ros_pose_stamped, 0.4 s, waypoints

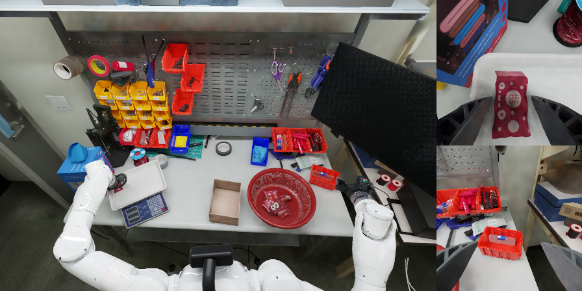R 397 -638 260, 84 -28 -47, -32 -95 0, 77. L 555 523 94, 39 18 -91, 43 -90 1, 49. Camera -126 -18 1120, 67 -3 -74, -6 -100 -2
right_pose: {position: {x: 0.3969, y: -0.6385, z: 0.2602}, orientation: {x: 0.847, y: -0.138, z: 0.507, w: 0.082}}
right_gripper: {position: 0.0772}
left_pose: {position: {x: 0.5549, y: 0.5229, z: 0.0942}, orientation: {x: -0.951, y: -0.218, z: -0.213, w: 0.043}}
left_gripper: {position: 0.0491}

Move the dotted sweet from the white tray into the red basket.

right_pose: {position: {x: 0.3969, y: -0.6386, z: 0.2603}, orientation: {x: 0.847, y: -0.139, z: 0.507, w: 0.082}}
left_pose: {position: {x: 0.5543, y: 0.5234, z: 0.0920}, orientation: {x: -0.952, y: -0.217, z: -0.211, w: 0.047}}
left_gripper: {position: 0.0457}
